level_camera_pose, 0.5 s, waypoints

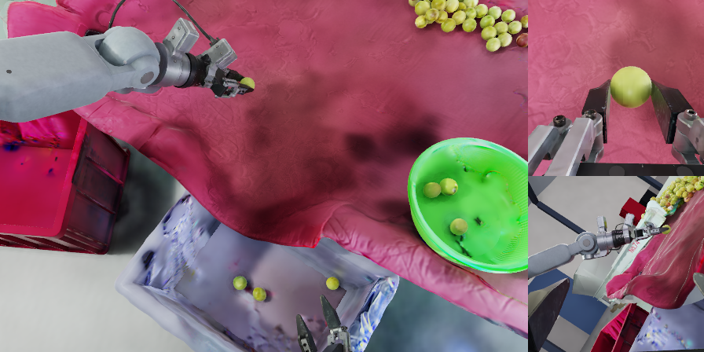R 69 717 26, -35 -17 92, 48 81 34, 101. L -51 783 499, 62 73 29, 50 -9 -86, 32. Camera 1166, -1 94 34, 100 1 0
R517679256465483592548581534101 L487696375562573529550491414032

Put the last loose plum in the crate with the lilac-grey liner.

L485670332587549508526469408025
